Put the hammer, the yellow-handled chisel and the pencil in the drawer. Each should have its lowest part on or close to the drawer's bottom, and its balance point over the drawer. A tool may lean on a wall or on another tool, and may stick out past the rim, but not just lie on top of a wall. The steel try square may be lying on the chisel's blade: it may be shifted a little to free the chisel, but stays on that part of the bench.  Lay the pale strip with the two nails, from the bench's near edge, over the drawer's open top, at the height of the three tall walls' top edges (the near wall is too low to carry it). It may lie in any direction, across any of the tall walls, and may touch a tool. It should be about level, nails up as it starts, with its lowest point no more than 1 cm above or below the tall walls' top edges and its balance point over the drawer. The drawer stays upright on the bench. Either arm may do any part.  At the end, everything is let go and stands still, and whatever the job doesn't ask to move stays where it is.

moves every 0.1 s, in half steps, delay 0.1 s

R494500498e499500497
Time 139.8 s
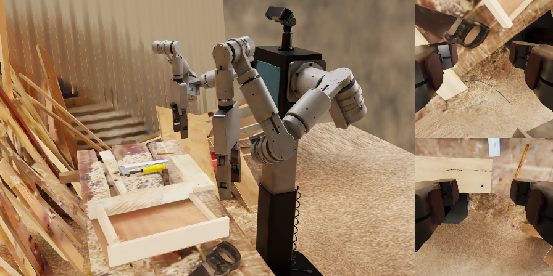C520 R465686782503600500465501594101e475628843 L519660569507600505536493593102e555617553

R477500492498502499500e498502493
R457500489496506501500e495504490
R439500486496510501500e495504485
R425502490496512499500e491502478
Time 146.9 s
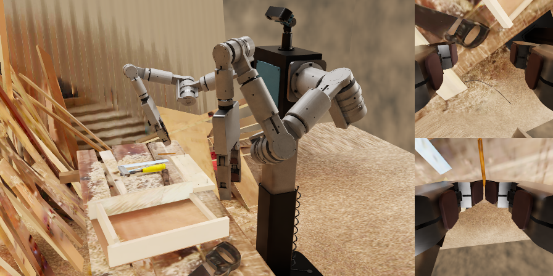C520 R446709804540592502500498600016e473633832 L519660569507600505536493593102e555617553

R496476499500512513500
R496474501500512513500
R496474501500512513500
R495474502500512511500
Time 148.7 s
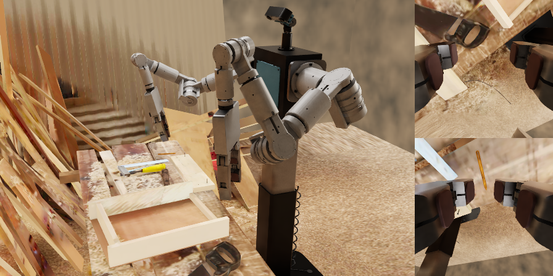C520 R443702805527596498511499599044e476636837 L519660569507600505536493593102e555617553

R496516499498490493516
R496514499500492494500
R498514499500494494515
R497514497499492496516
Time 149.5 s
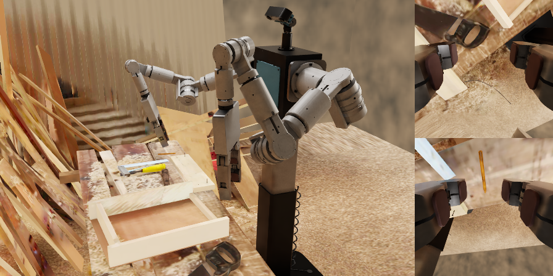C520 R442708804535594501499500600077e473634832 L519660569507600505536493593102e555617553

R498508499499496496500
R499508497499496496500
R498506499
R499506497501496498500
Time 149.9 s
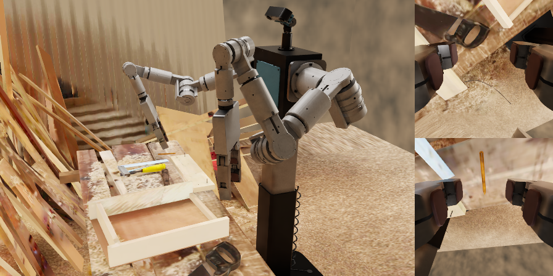C520 R442710804538593502496499600087e471633829 L519660569507600505536493593102e555617553

R500504500
R500504500499498497516
R498506499499498497516
R498504499
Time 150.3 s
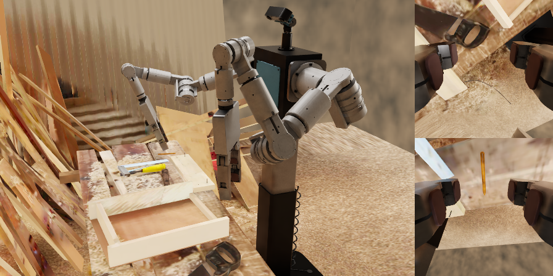C520 R442711804539592503494500600098e471632828 L519660569507600505536493593102e555617553

R501504498501496498500
R500504500
R498504499
R498504499501498498500
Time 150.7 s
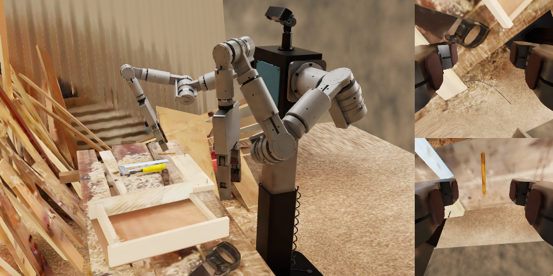C520 R442712804540592504492500600101e470631827 L519660569507600505536493593102e555617553

R500504500499496497500
R501504498
R500504500501498498500
R498504499
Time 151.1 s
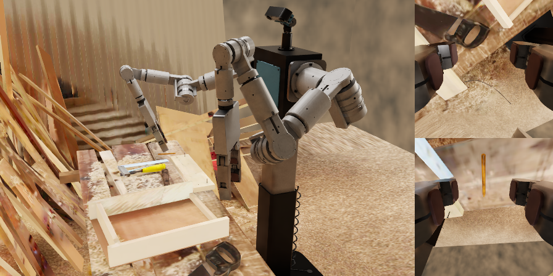C520 R441713804541591504490500599101e469631826 L519660569507600505536493593102e555617553

R499502497501498498500
hold
hold
hold
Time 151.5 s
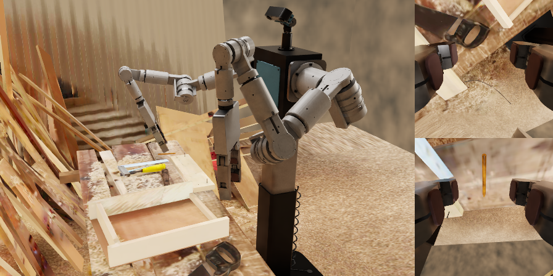C520 R441713803542591505489500599101e469630824 L519660569507600505536493593102e555617553

hold
R506510500499500497473
R513520500500500494473
R516522502502500490471
R516520502502500490475
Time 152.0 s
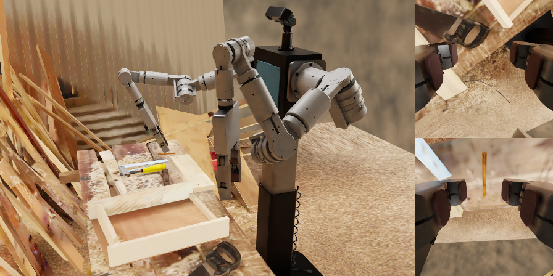C520 R443716804545589505489500599060e468630823 L519660569507600505536493593102e555617553

R513518500500500494485
R509520499500500494489
R504518499
R503512499
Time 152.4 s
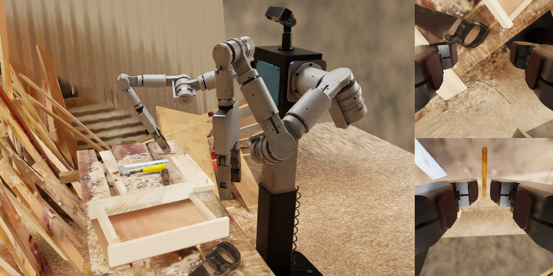C520 R445721804550586505489501599032e467629820 L519660569507600505536493593102e555617553

R500508500
R500506500
R500506500
R500506500
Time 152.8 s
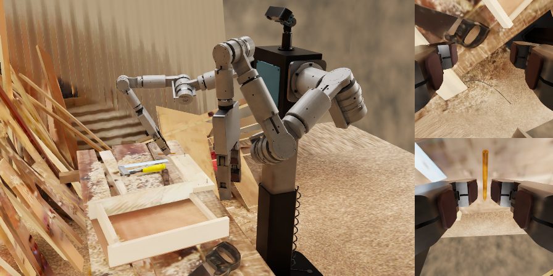C520 R445722803550587505489501599034e467629820 L519660569507600505536493593102e555617553

R504504499500500500484
R506504500500500500484
R508504501
R510504502
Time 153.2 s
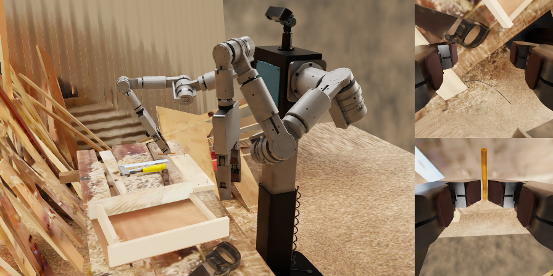C520 R446723804550586506488500599015e468630820 L519660569507600505536493593102e555617553

R508502501
R508502503
R506502502
R500500500500500500500
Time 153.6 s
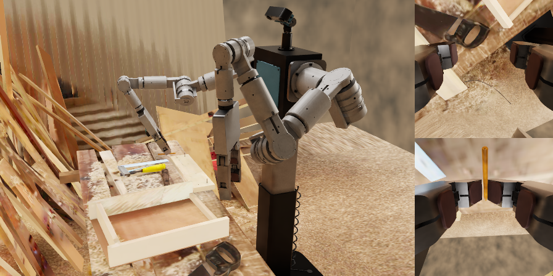C520 R446723803549587506488500599016e468631821 L519660569507600505536493593102e555617553

R500500500
R494502498
R494502500
Re495492496
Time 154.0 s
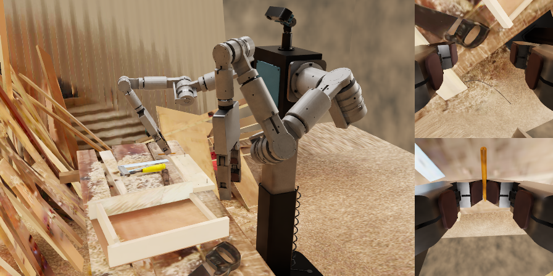C520 R446723804549587506488500599016e468631821 L519660569507600505536493593102e555617553

R500492500
R499484502
R504480501
R508478501
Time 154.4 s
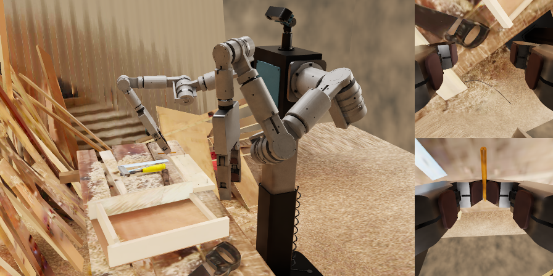C520 R446721803549587506488500599016e468630821 L519660569507600505536493593102e555617553

R506478502499504502500
R504478501501508504500
R501478503501510509500
R497476503500512513500
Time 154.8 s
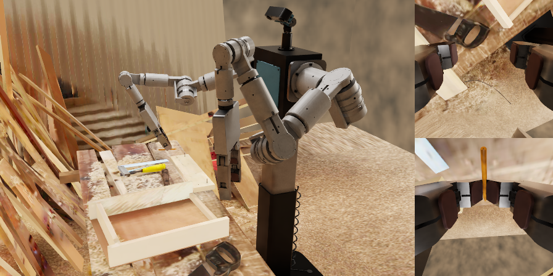C520 R447716803547588504492499600016e470632825 L519660569507600505536493593102e555617553

R496476505500514513500
R497478503500514513500
R495478502502512513500
R495478502502512511500
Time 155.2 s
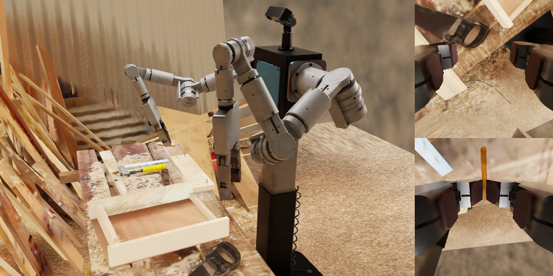C520 R446710804539592500502499600016e474636832 L519660569507600505536493593102e555617553

R497478503500514511500
R497476503500514513500
R495476502500514513500
R496478501500512513500
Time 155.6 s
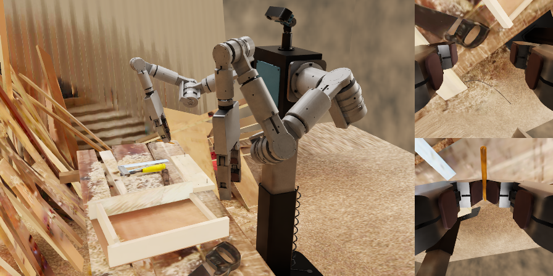C520 R445705804530595497513499599016e477638836 L519660569507600505536493593102e555617553

R497476503502512513500
R497476503502514513500
R497488501500508506500
hold
